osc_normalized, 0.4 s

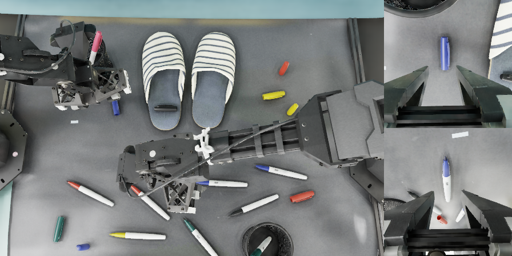R -58 -35 56, -2 -44 -90, 100 -5 0, 32. L 119 185 67, 16 -7 -98, 23 -97 11, 32. Camera -159 -21 784, 28 1 -96, 2 -100 -1

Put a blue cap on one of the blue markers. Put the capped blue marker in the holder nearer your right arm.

[0.000, 0.000, 0.000, 0.000, 0.000, 0.000, 0.01, -0.004, -0.001, -0.025, -0.004, 0.005, 0.044, 0.01]
